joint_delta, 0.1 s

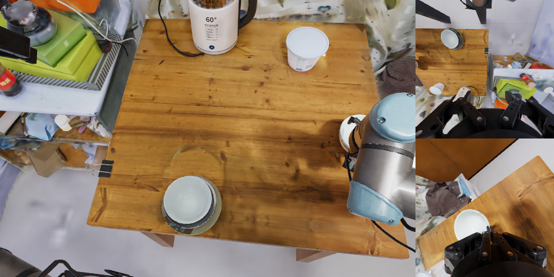R joints 77 -94 143 -156 -95 -74, 418 -293 81, 27 -16 -95, -82 47 -31, 4. L joints 72 -126 111 -102 -82 -17, 370 363 428, 47 -1 -88, -1 100 -1, 87. Camera 83 -6 758, 45 10 -89, 11 -99 -6

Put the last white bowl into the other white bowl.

R612412482618467608497
